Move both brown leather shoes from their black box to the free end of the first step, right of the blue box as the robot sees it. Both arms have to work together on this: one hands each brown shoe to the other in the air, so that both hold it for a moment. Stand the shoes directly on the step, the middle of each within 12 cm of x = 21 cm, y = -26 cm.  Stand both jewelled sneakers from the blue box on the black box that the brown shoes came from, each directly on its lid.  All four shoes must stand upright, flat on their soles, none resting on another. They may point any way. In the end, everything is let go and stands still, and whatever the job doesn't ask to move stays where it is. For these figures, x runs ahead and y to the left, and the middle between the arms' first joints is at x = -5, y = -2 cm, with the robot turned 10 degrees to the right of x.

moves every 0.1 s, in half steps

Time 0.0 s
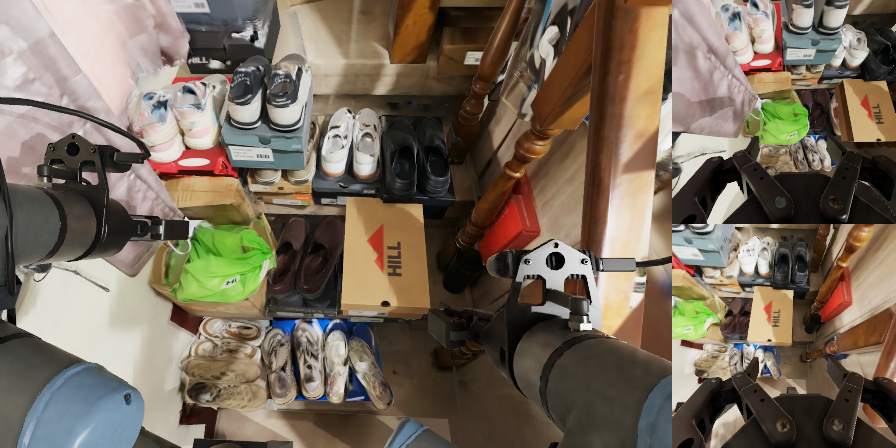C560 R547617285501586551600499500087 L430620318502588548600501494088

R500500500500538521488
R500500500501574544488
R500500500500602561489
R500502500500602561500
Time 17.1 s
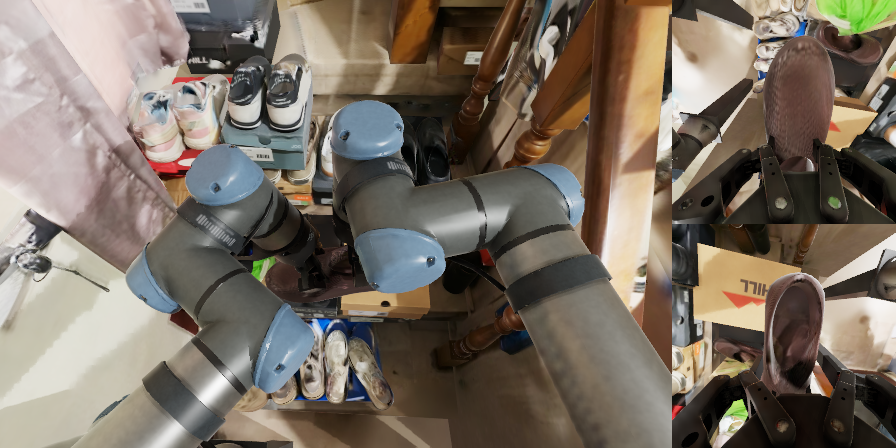C560 R508644315500600497516497401078 L494653312532595501487503599047

R501398552509478484500
R500408563512472481500
R497420570515468479500
R497426570515470479500
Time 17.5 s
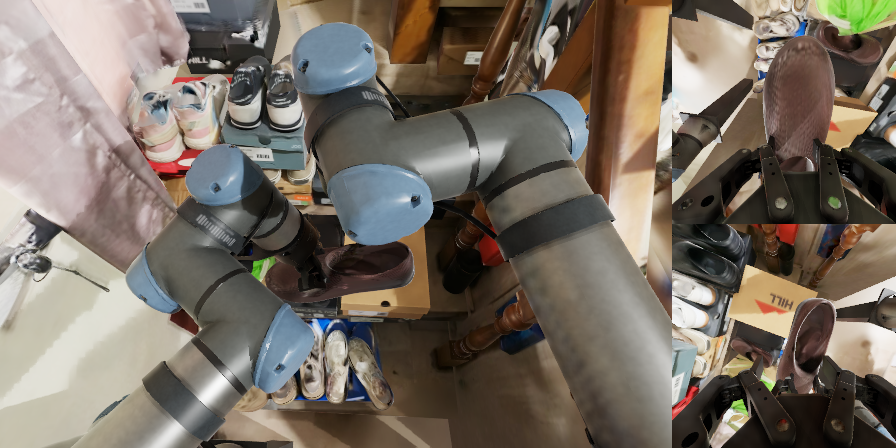C560 R508627326511599506532503405078 L494653312532595501487503599047

R497436570517470480500
R497440570518470483500
R498464546512480489500
R499486523504492495500
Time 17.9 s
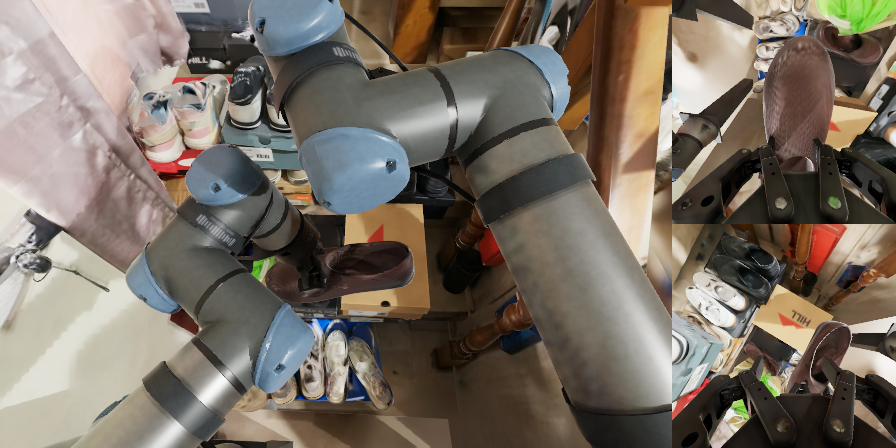C560 R507617336518597517547507412078 L494653312532595501487503599047

R499502502
hold
hold
R501504503
R501504503
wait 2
L516514496500502500490
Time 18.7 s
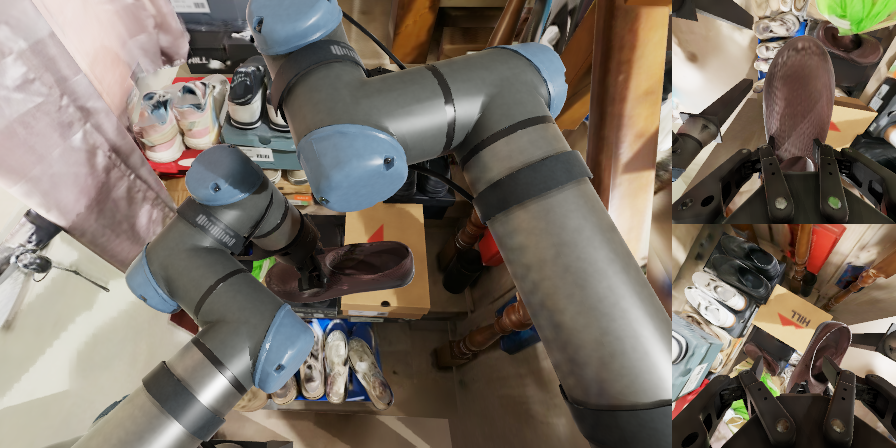C560 R507618336518597517547507412078 L494653312532595501487503599047

L561552485499512502490
L622608464498524506490
L670658429500536508490
L685690388501542511490
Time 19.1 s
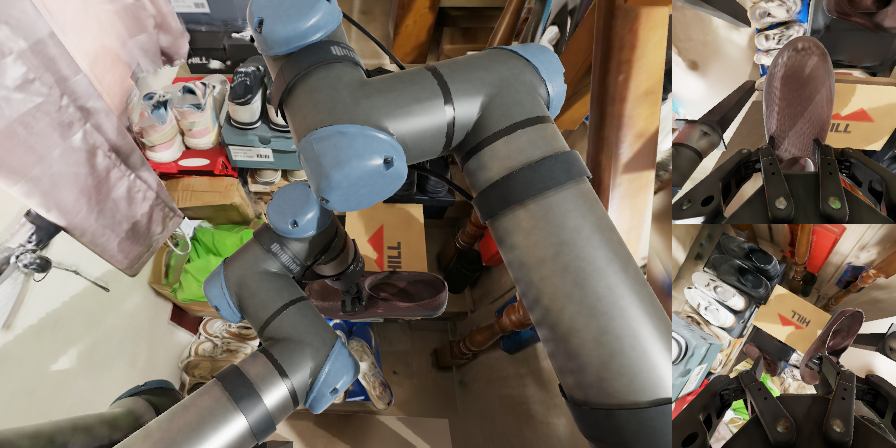C560 R507618337518597517547507412078 L512668307530595497499503600047

L675702347503546511490
L605632390501530509490
L578622382502530507490
L561616377503528505490
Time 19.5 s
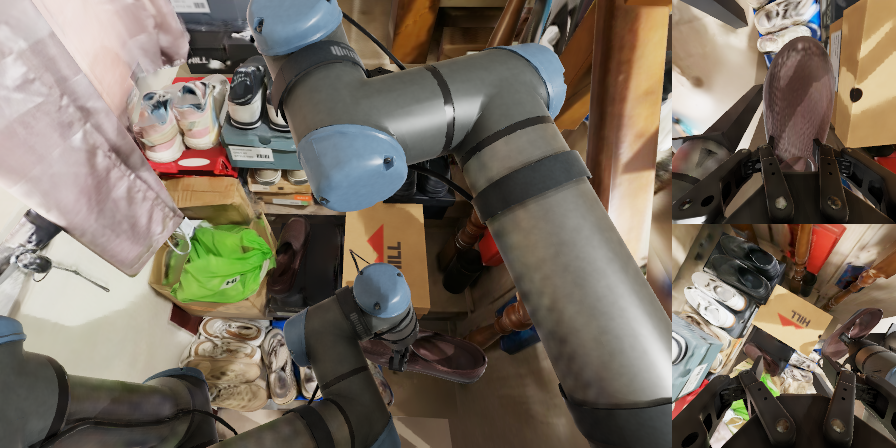C560 R507618337518597517547507412078 L538699282523597492524502597047

L562638346502534507490
L531586401503522505490
L510538455501510503490
L501510490
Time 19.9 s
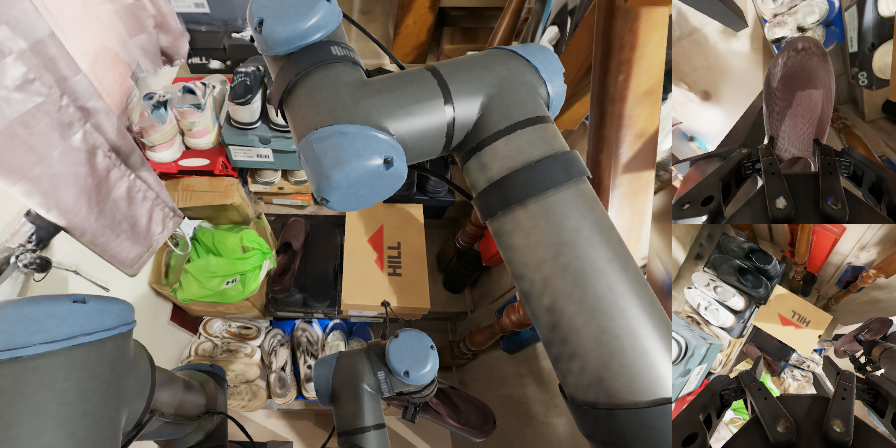C560 R507618337518597517547507412078 L544713265520598490536502593047

hold
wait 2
L504504501500502500490
L515516505501508503490
L531534508501516504490
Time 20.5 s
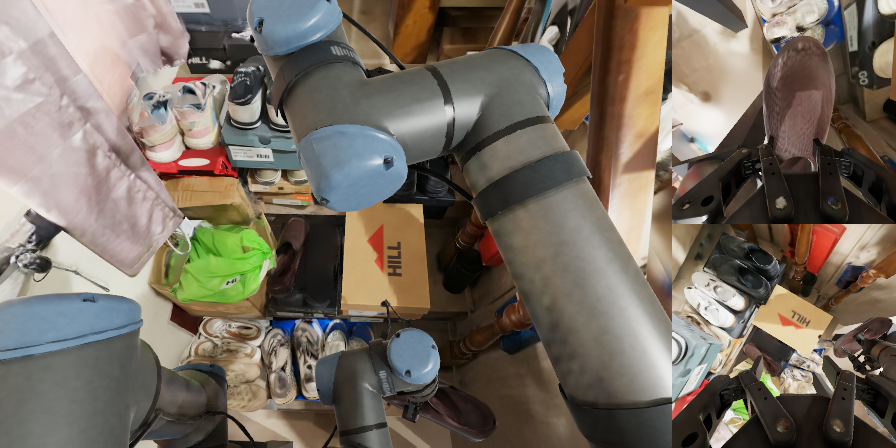C560 R507618337518597517547507412078 L545715265519598490538502592047

L548554513500526506490
L557576518498532506490
L566598523498540506490
L566620523496544507490
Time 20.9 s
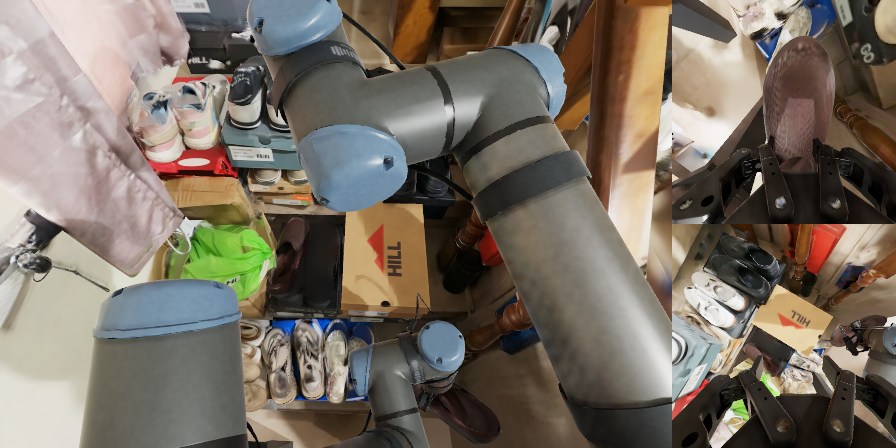C560 R507618337518597517547507412078 L555729269513598486557504582047

L566644524496548507490
L557664526494550506490
L546684527492550506490
L531696522490552505490
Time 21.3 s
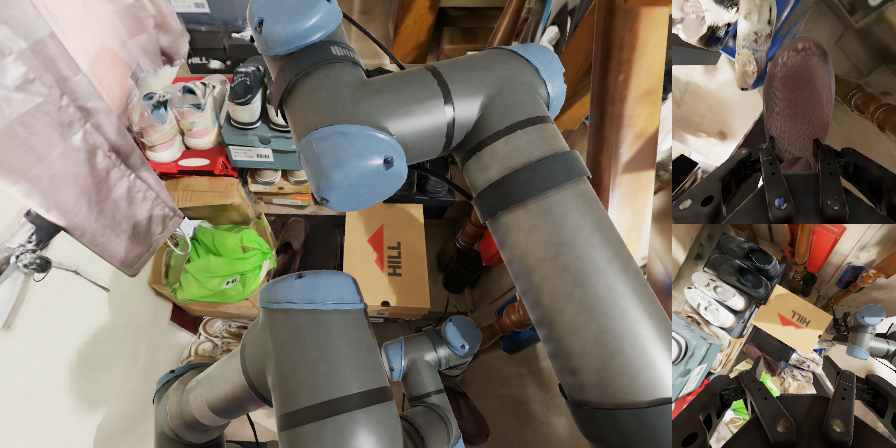C560 R507618337518597517547507412078 L565759273503598479579510561047

L517704518489550503490
L500706515487548502490
L484698510487544500490
L472686504487540500490
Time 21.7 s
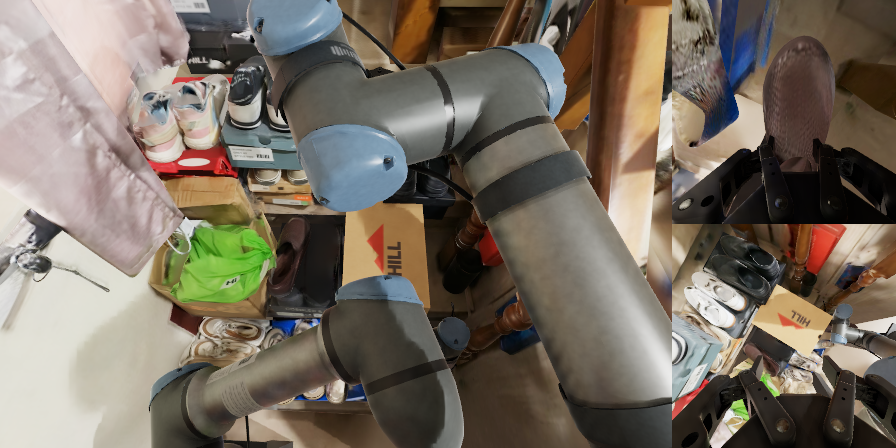C560 R507618337518597517547507412078 L565795276495596472593514534047

L466664500488536498490
L465638498488530498490
L470604497492522500490
L478564495496512501490
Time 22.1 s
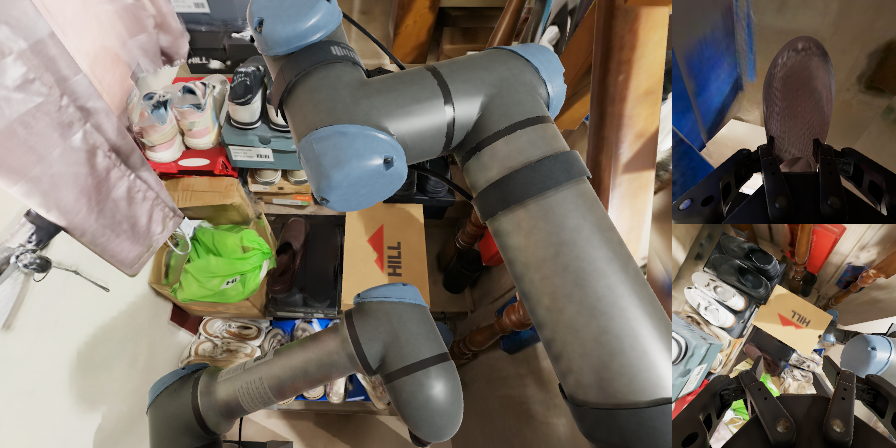C560 R507618337518597517547507412078 L560818275491594467597515516047

L490530499
L496508499
hold
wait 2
L514512509502502492490
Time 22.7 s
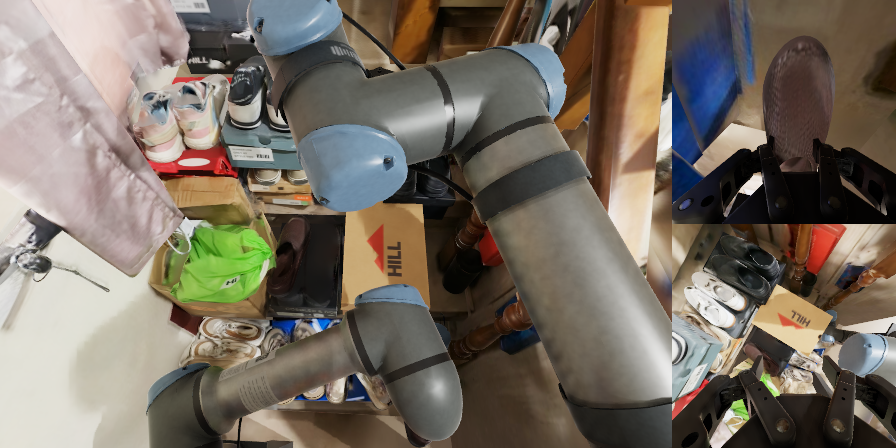C560 R507618337518597517547507412078 L559821275491594467598515515047

L546534529508504475490
L574548546513508458490
L566544543514506460490
L535522523508504480490
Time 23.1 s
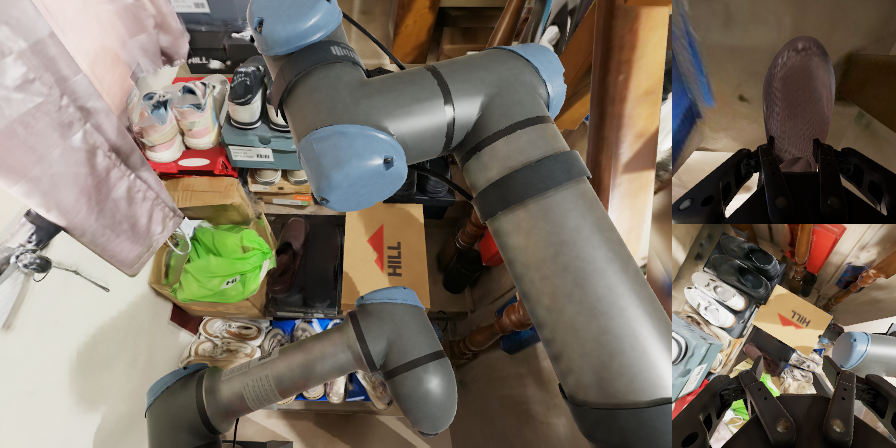C560 R507618337518597517547507412078 L570827282509596474599494512047

L508506507
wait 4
L501500503
L501504503
L501506503
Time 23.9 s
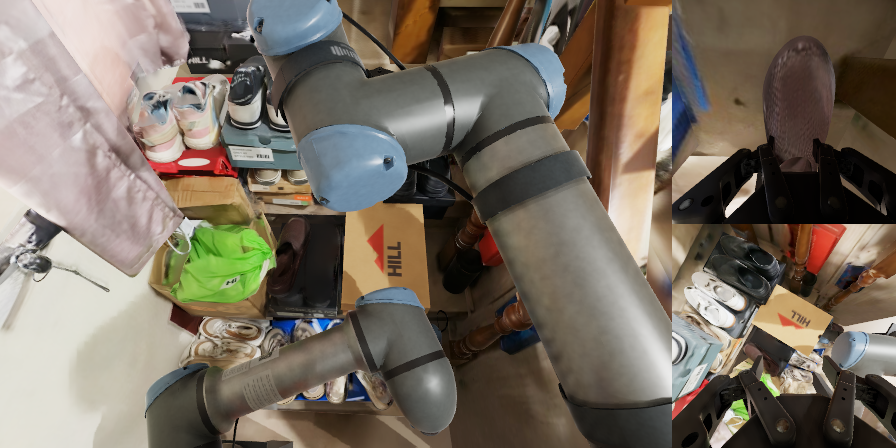C560 R507618337518597517547507412078 L570828283510596474599493512047

L500508500
L496508499
L498508499
L498508499
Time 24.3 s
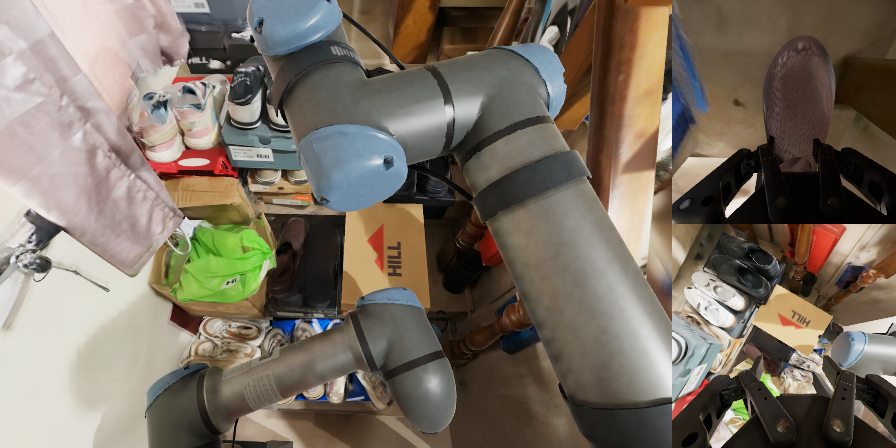C560 R507618337518597517547507412078 L570829283510596474599493512047

L500510500
L498510499
L500500500
L500500500
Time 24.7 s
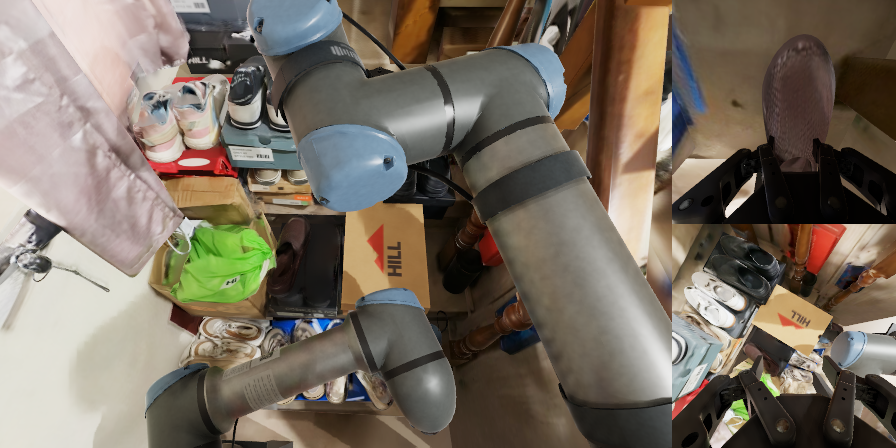C560 R507618337518597517547507412078 L571829283510596474599493512047

L498498499
hold
hold
hold
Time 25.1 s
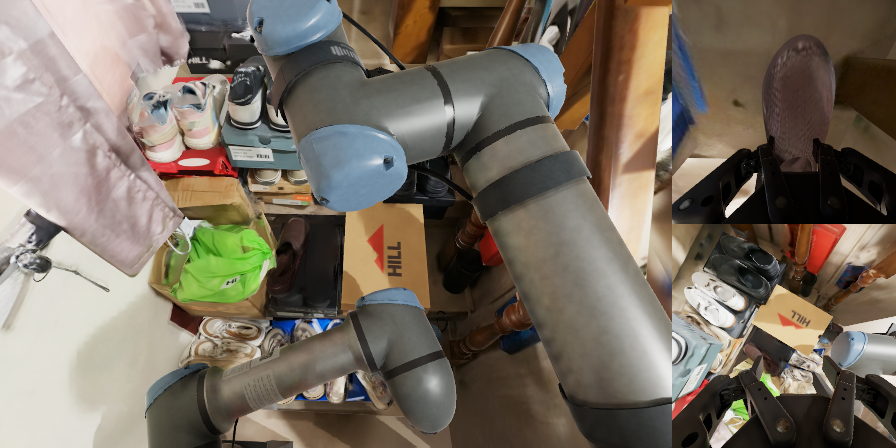C560 R507618337518597517547507412078 L570829283510596474599493512047

hold
L502500501500500500517
L500498500500500500517
L499456491500500500517
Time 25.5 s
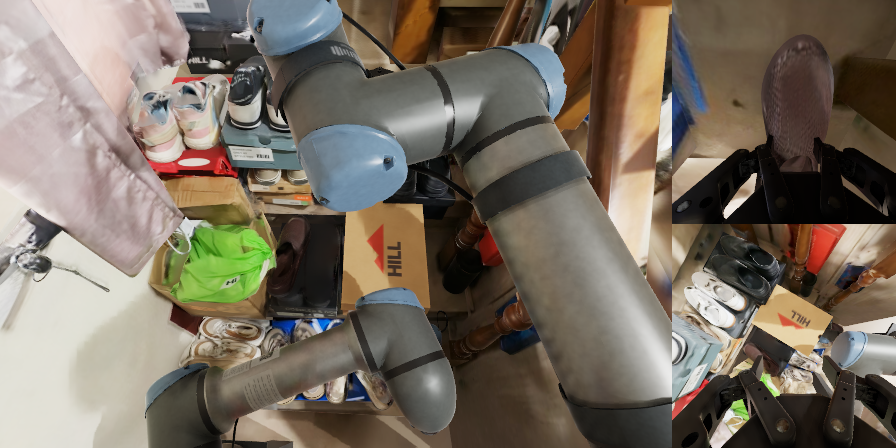C560 R507618337518597517547507412078 L570829283510596474599493512050

L496412480500500500513
L477386472506492494500
L456394472514484490500
L436400478517482493500
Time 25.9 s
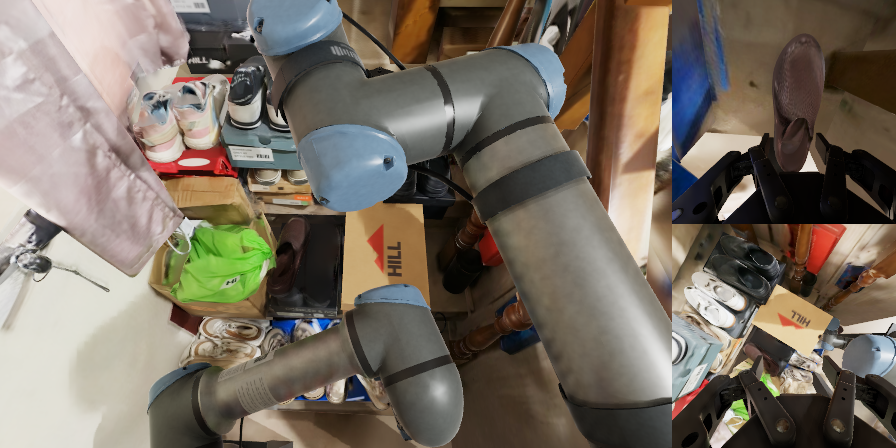C560 R507618337518597517547507412078 L565810278515597480598488517063

L433400486516486501500
L429402493515488507500
L425404493517488507500
L422406495514486509500
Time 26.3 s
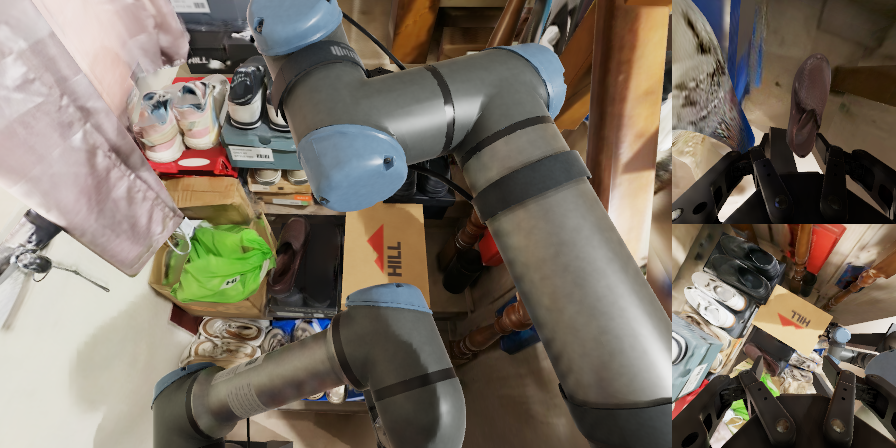C560 R507618337518597517547507412078 L552792276513599491597489524063

L421406492514486510500
L421408492509486511500
L417408491509486511500
L415412491509484511500
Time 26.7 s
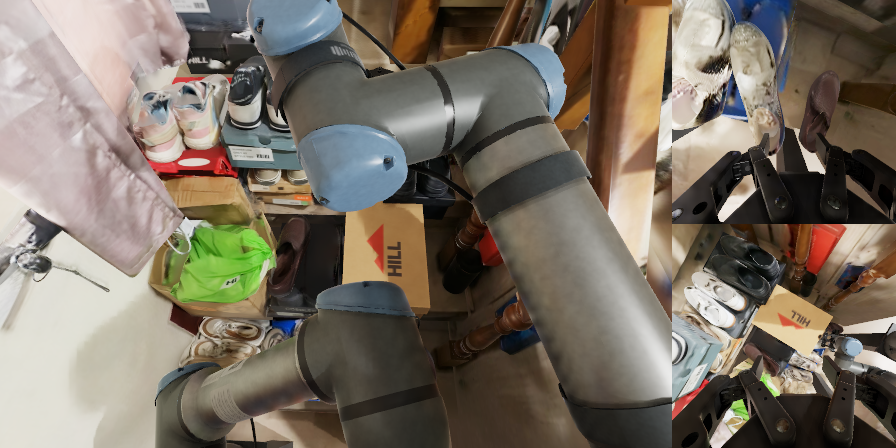C560 R507618337518597517547507412078 L538775275507600498595494532063

L415412491509482511500
L416412489507482511500
L416412489505482510500
L444444491505488506500
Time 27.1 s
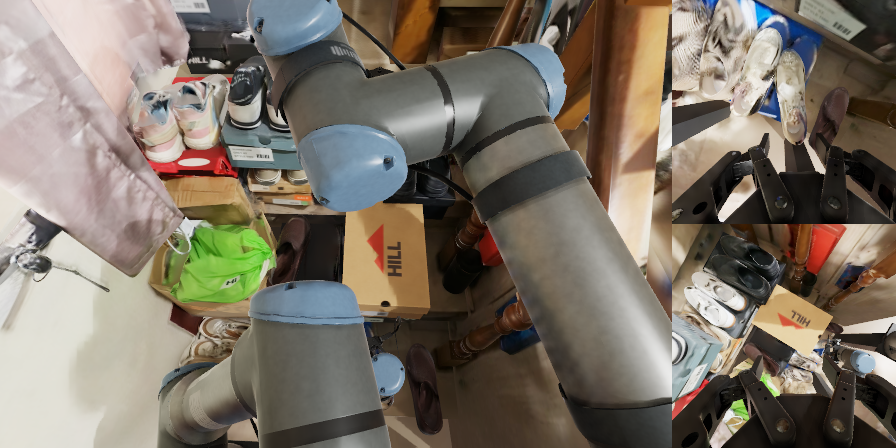C560 R507618337518597517547507412078 L523760273501600503591498542063

L476476497503494503500
hold
hold
hold
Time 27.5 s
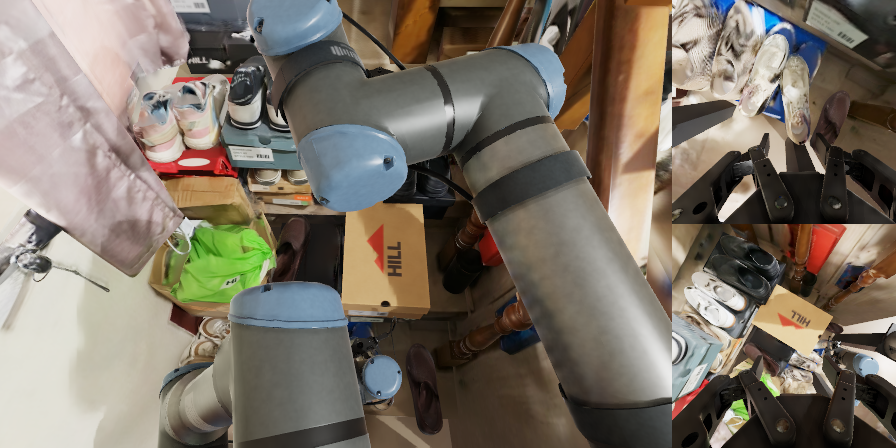C560 R507618337518597517547507412078 L521758273500600504590498543063

hold
L505514506
L513550519498500499500
L522598538496498499500
L518640551494496498500
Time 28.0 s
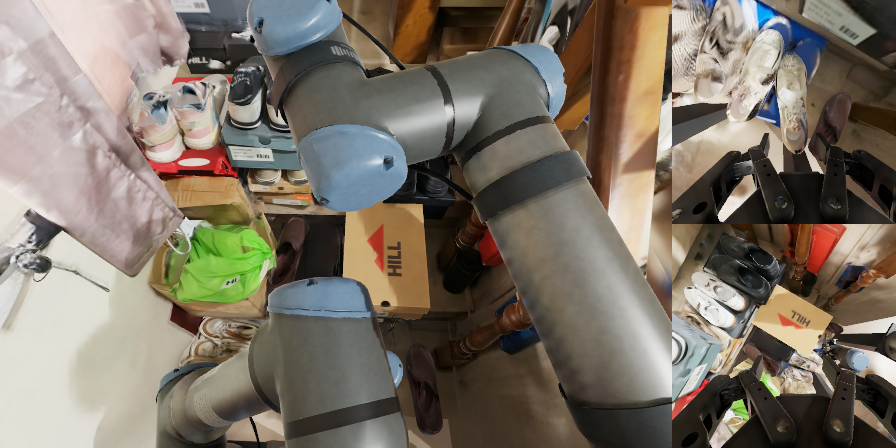C560 R507618337518597517547507412078 L524769277501600503590498544063

L504660554496496499500
L490650545496498499500
L485608529
L490550512
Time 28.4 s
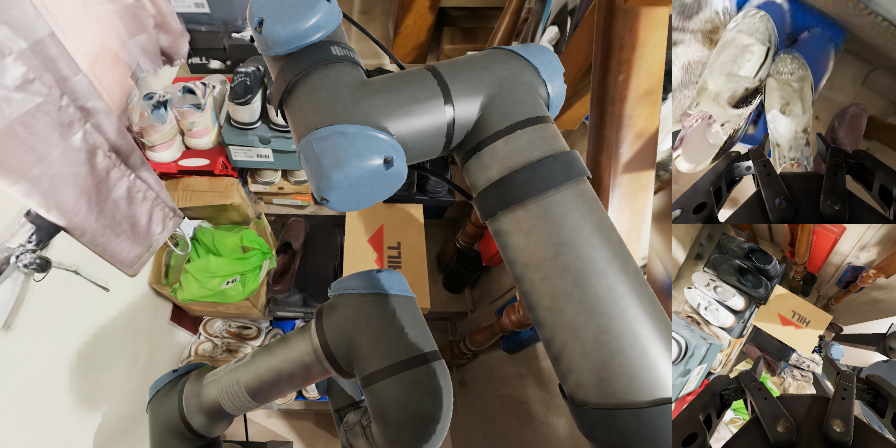C560 R507618337518597517547507412078 L523792284501600501589498545063

L496512501
hold
hold
hold
R500500500500500500491 L500500500500498500460
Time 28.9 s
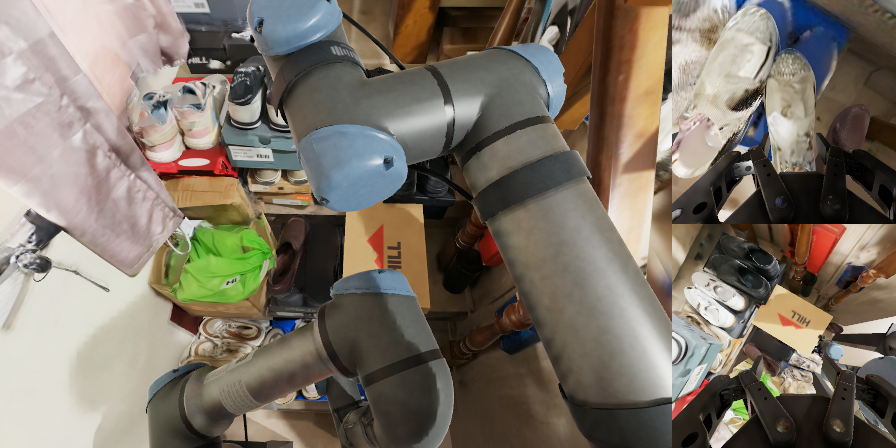C560 R507618337518597517547507412078 L523793284501600501589499545063

R500500500500500500491 L500500500500498500460
R500500500500500500491 L500500500500500500460
L500498500500500500460
L500500500500500500462
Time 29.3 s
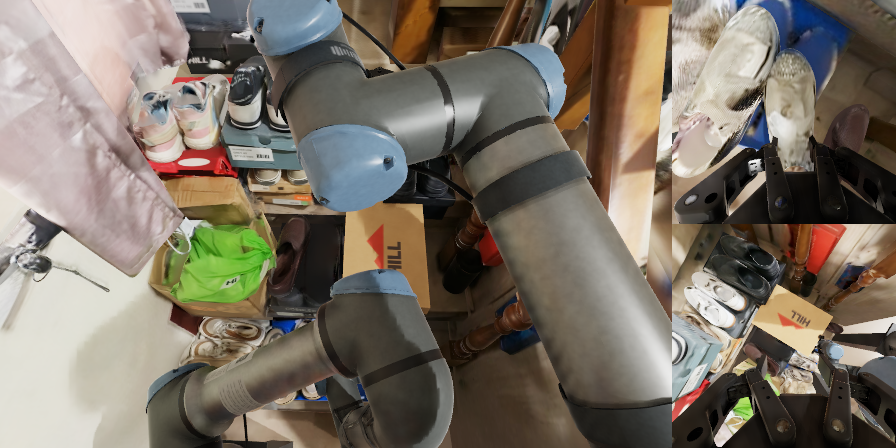C560 R507618337518597517547507412069 L523793284501600501589498546038

L500500500500500500462
L500500500500500500462
hold
L493454489503508499490
L486410477503514497490
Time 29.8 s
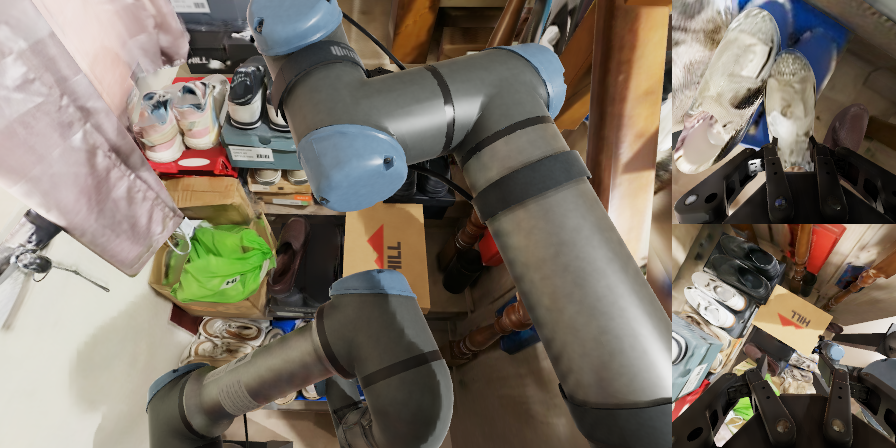C560 R507618337518597517547507412069 L522789283502600502590498544038

L471374472505520497490
L461378476505520497490
L444382485507522498490
L436386491505522497490
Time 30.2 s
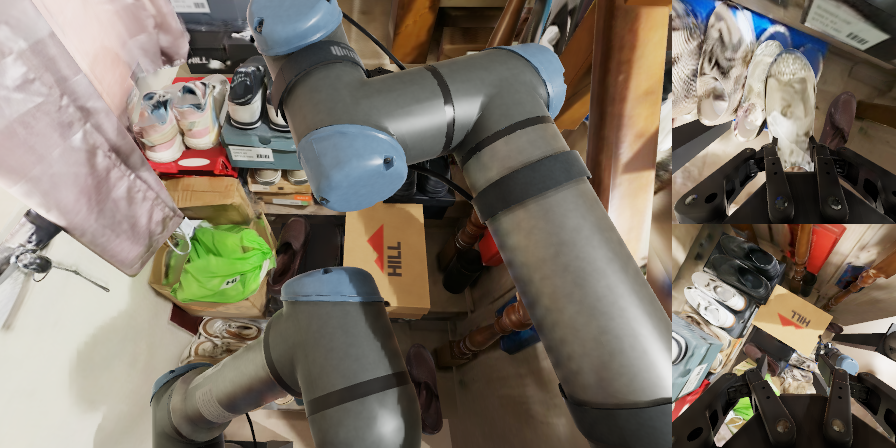C560 R507618337518597517547507412069 L514767279504600504595495531038

L427392505505522497490
L424394514503522497490
L421398526503522497490
L420398534501520496490
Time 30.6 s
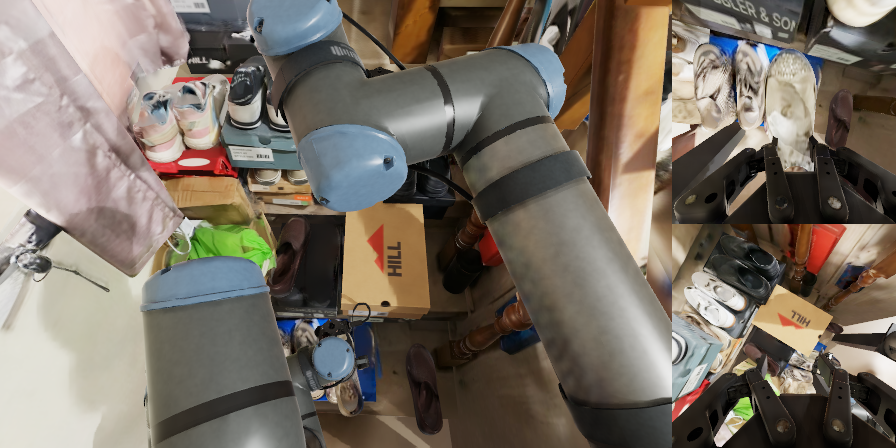C560 R507618337518597517547507412069 L501748282506600506598493518038

L425402546499520496490
L428404555497518497490
L436406566497518497490
L442408574497516497490
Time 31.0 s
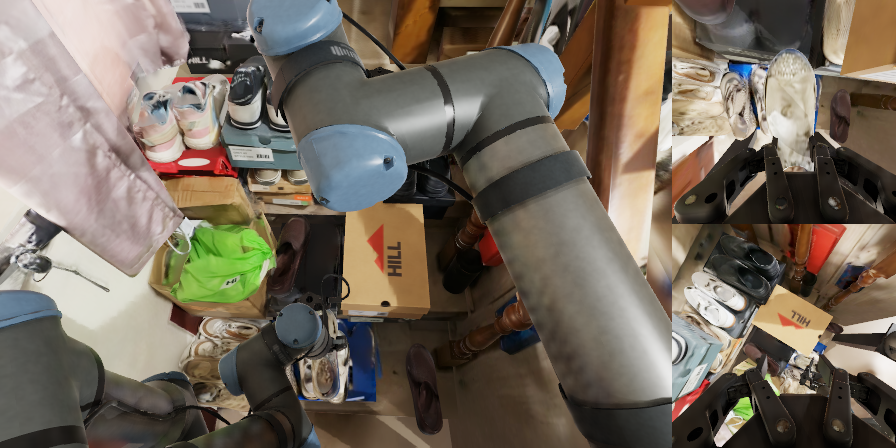C560 R507618337518597517547507412069 L488731292509600503599491507038

L449410583495514494490
L454412586495512496490
L463414593493512496490
L468414597492512498490
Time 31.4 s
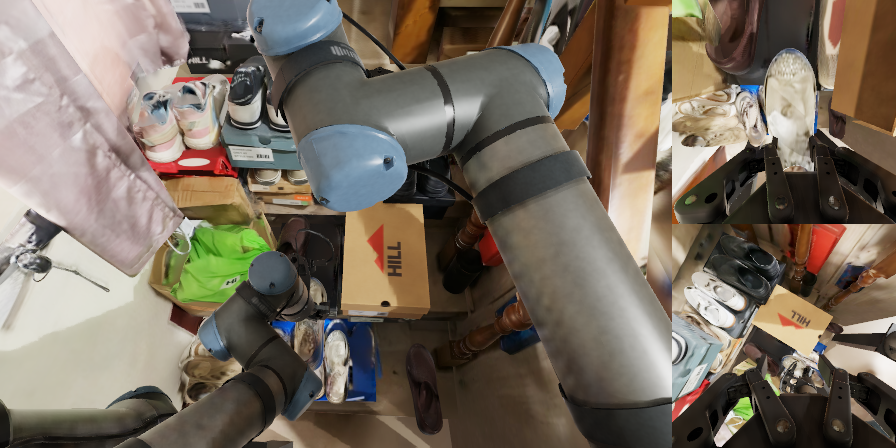C560 R507618337518597517547507412069 L480715308511599499599489499038

L477416602492510498490
L481420603492508498490
L487424605490506497490
L490424606490506497490
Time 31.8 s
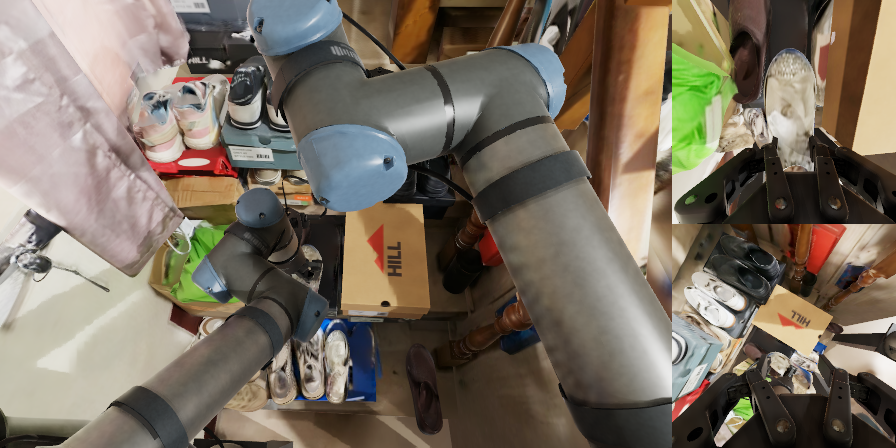C560 R507618337518597517547507412069 L477700326513599493599487495038

L496452568494504498490
L497480530
hold
hold
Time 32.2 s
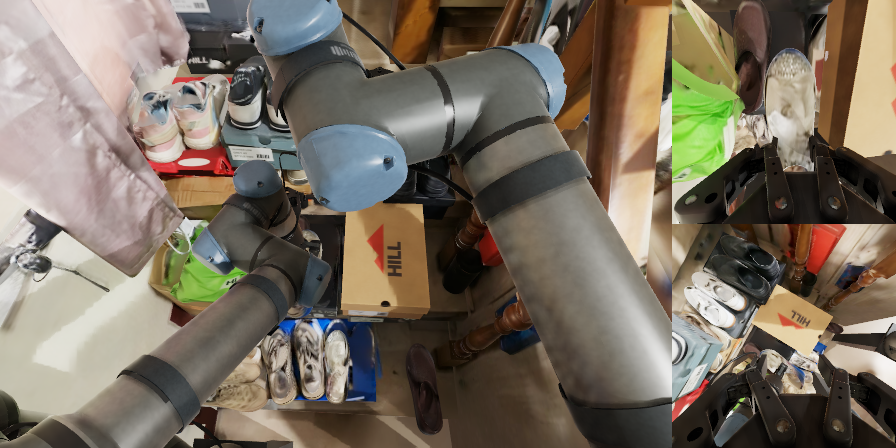C560 R507618337518597517547507412069 L476696332513599491599486494038

hold
L504516514
L518558550503496503490
L533618590507492504490
L540666613510488507490
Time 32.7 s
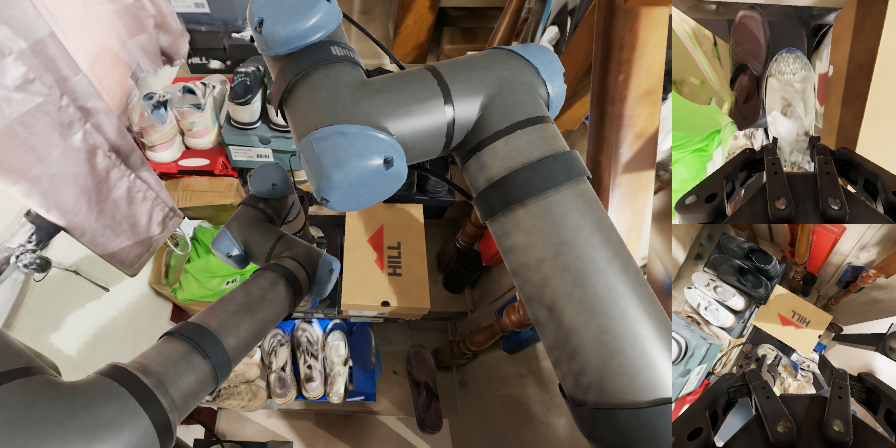C560 R507618337518597517547507412069 L480709342512599494599488496038

L536688607511488505490
L528676586509490505490
L515626553507494504490
L507560525
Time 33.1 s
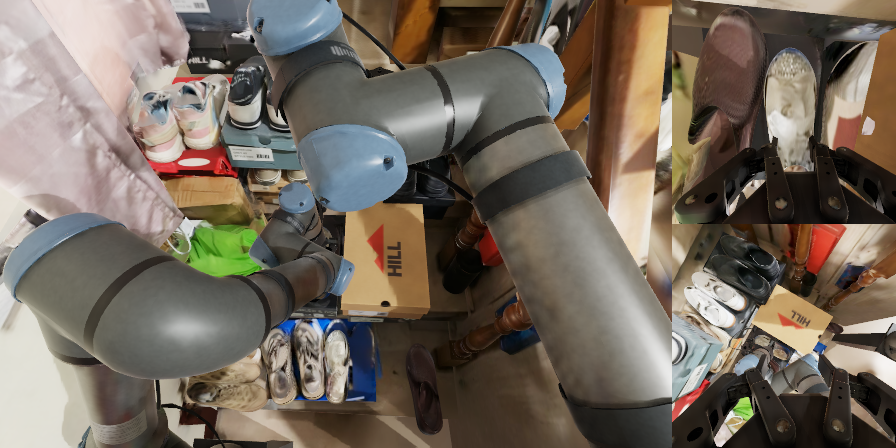C560 R507618337518597517547507412069 L484737356509600500600491501038

L502514507
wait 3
L500502500
L500504500
L500506500
L500508500
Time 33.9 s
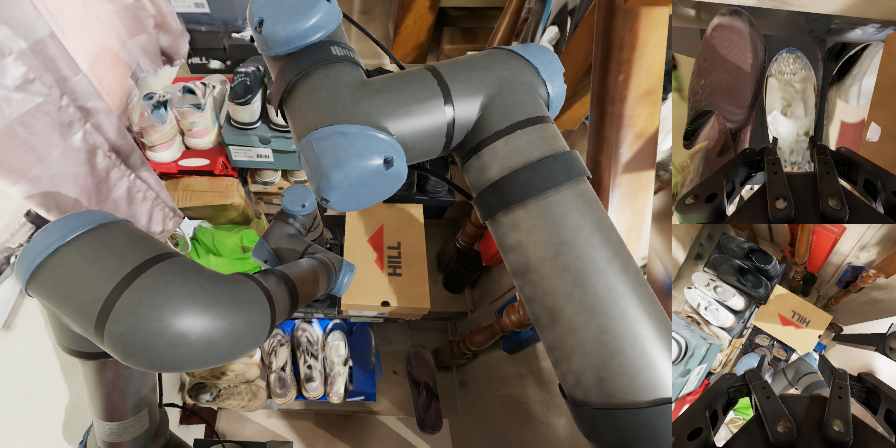C560 R507618337518597517547507412069 L484738357508600500600492501038

L500508500
L500508500
L500506500
L500504500
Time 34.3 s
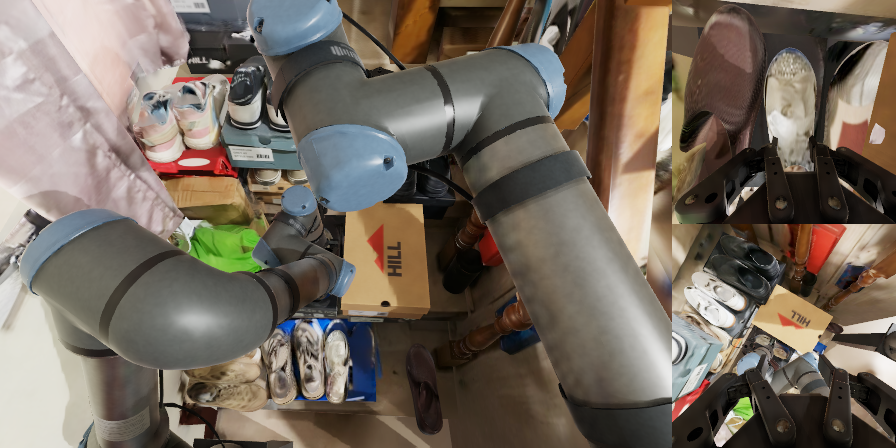C560 R507618337518597517547507412069 L484739357508600500600492501038

L500504500
L500506500
L500506500
L498506499
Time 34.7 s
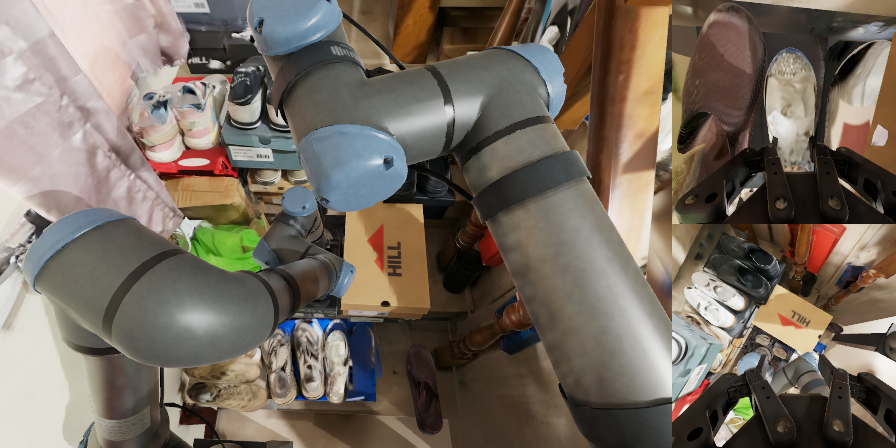C560 R507618337518597517547507412069 L484740357508600500600492501038

L498506499
L499508497
L499508497
L499508497
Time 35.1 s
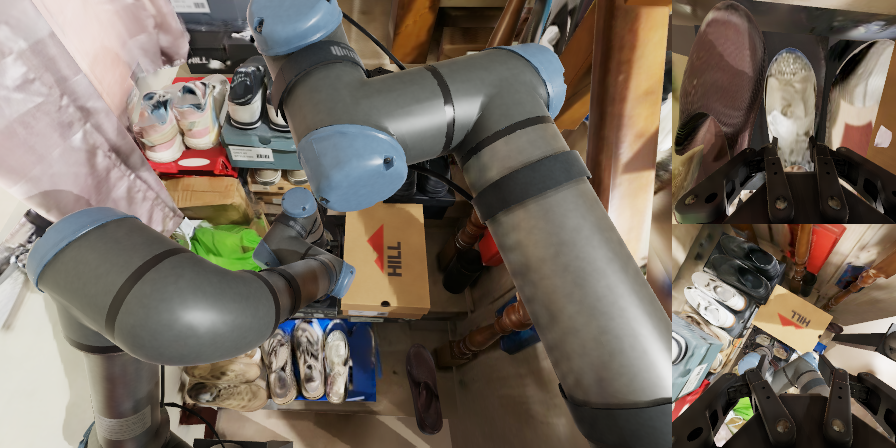C560 R507618337518597517547507412069 L484741357509600500600491501038

L500500500
hold
hold
hold
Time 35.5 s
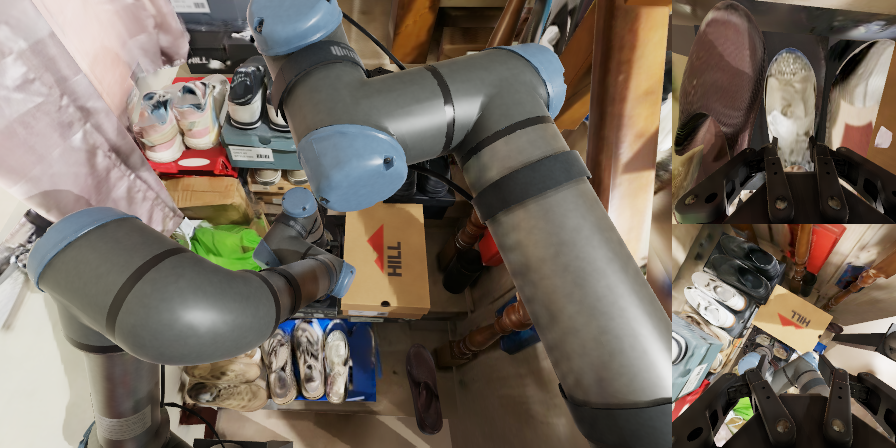C560 R507618337518597517547507412069 L484741357508600500600492501038

hold
L500498500500500500522
L500498500500500500522
L496454499500500500522
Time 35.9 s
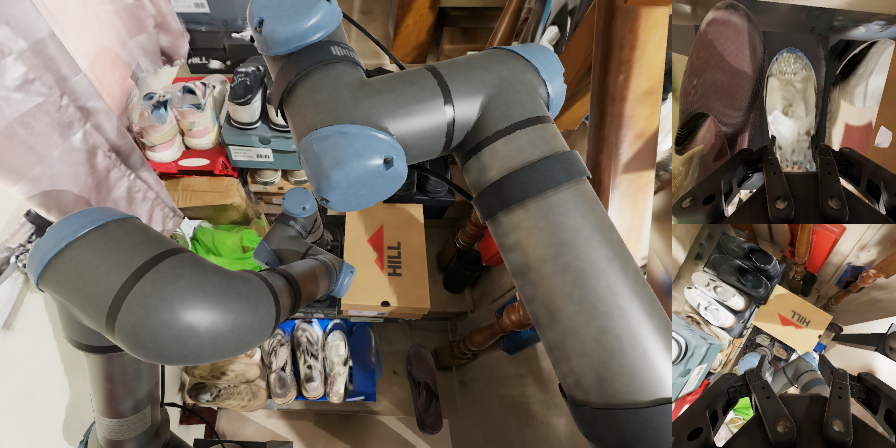C560 R507618337518597517547507412069 L484740357508600500600492501049

L492410500500500500516
L488374492500484500505
L486376485499470502500
L490384465497458503500
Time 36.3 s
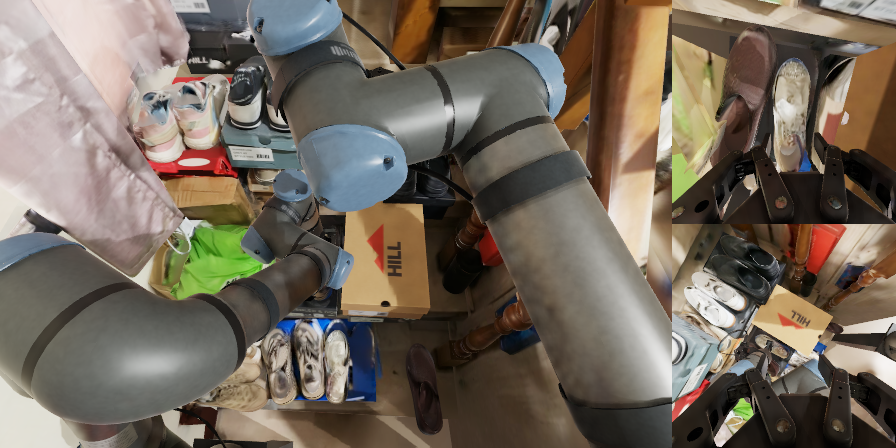C560 R507618337518597517547507412069 L482720355508600500599492513060

L494392450494458505500
L499404437492458506500
L500412433491458508500
L501422429491458508500
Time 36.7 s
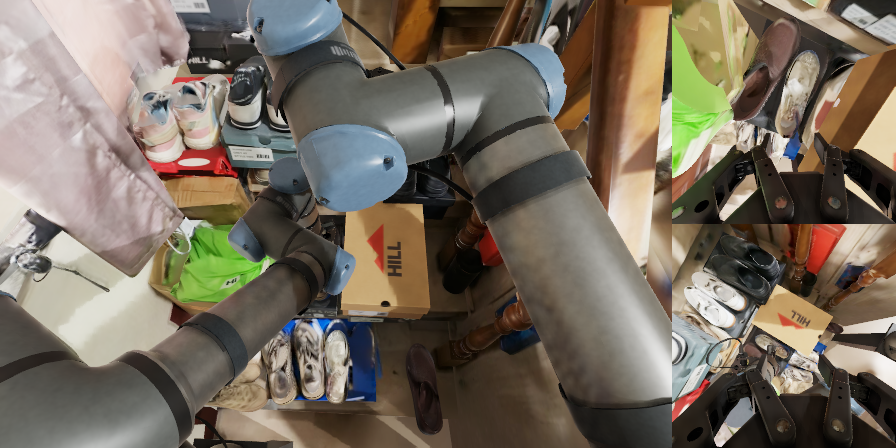C560 R507618337518597517547507412069 L482703344504600497592498539060

L502426427490458505500
L502434427489458503500
L503436430489458503500
L504442432489458503500
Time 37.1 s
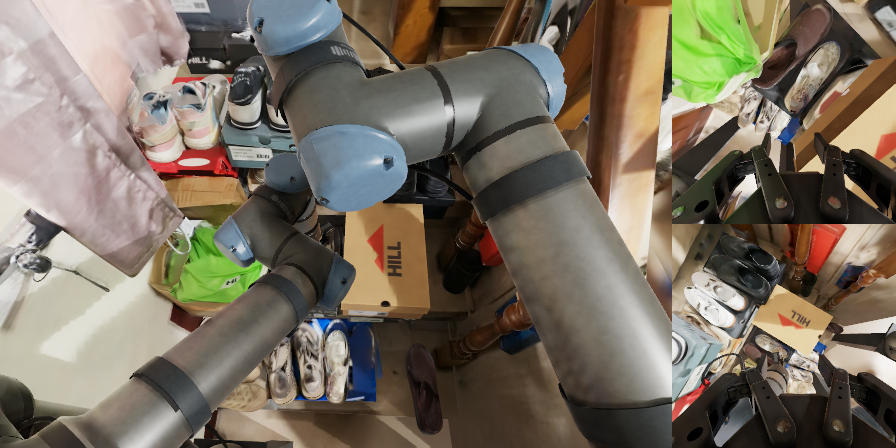C560 R507618337518597517547507412069 L483691331503600491579503562060

L504442432487458502500
L504446434488458498500
L503446436488458498500
L502450438489460496500
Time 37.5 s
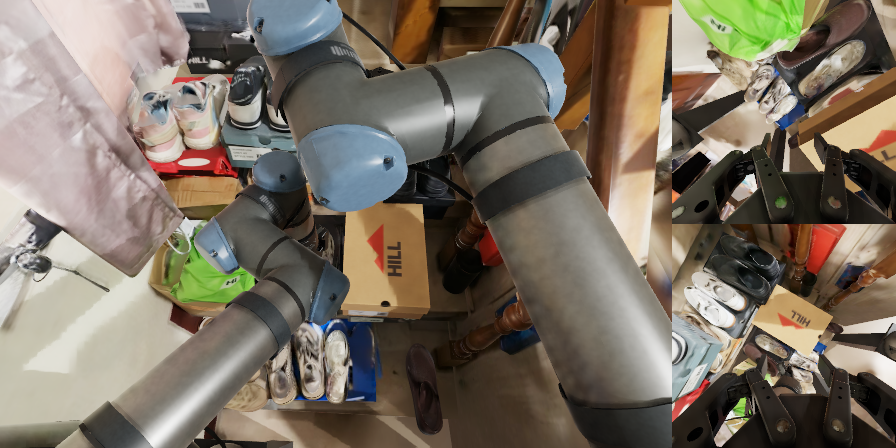C560 R507618337518597517547507412069 L483681320506599485560509580060

L502450438486460498500
L502452440487460496500
L501452442487458496500
L501454444488458492500
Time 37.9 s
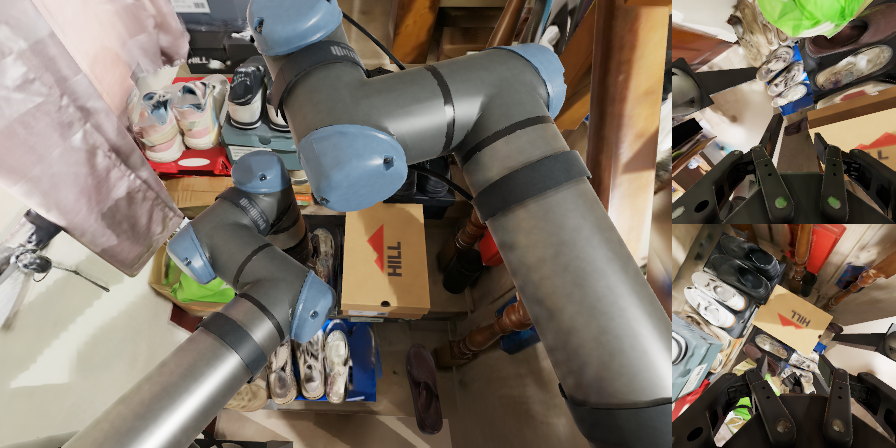C560 R507618337518597517547507412069 L484672309513597479538514591060

L499454443488458492500
L498456445488458490500
L498454447490458493500
L497456449490458491500
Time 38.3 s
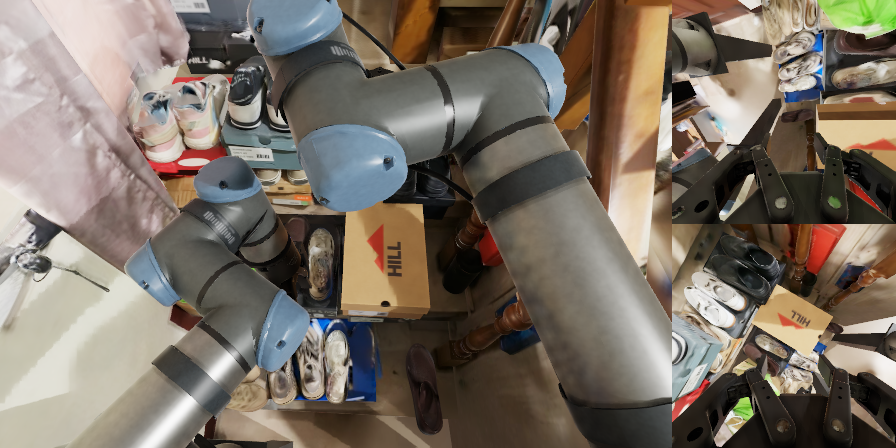C560 R507618337518597517547507412069 L483664299524594478514519597060

L497456449490460491500
L496458451491460489500
L496456451491460489500
L494456452491458487500
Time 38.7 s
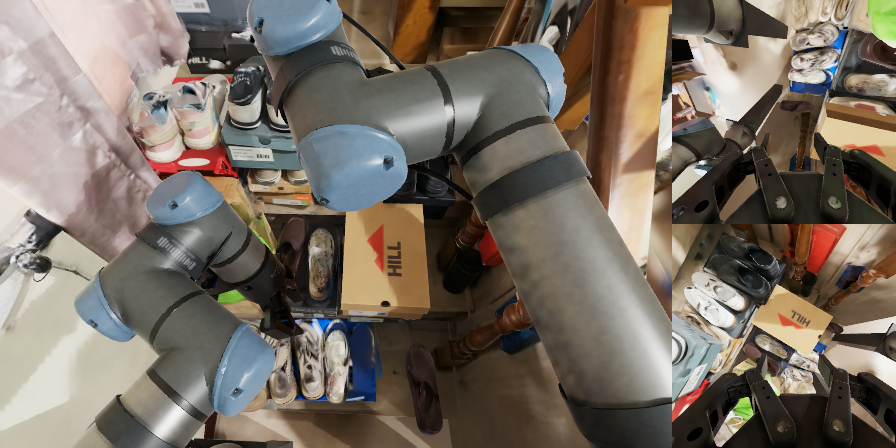C560 R507618337518597517547507412069 L483656290536591480491525596060

L495454455492458485500
L493456456494458486500
L492456458494460486500
L494472473497474491500
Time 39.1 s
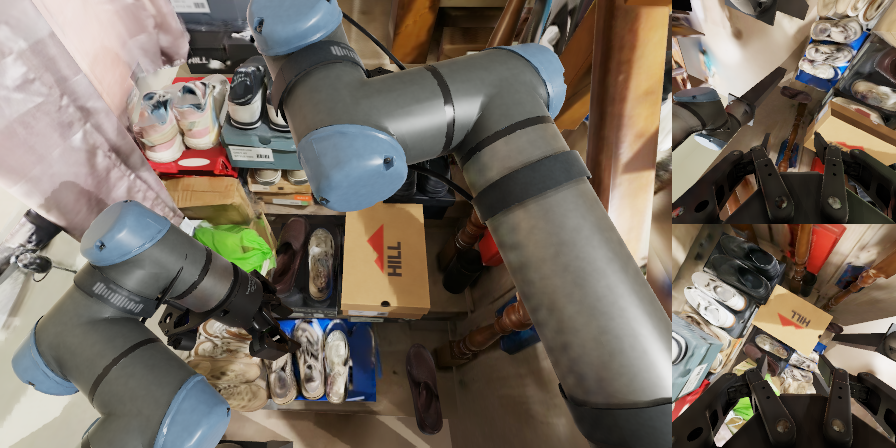C560 R507618337518597517547507412069 L482648283548587487469530590060

L499488489499490496500
hold
hold
hold
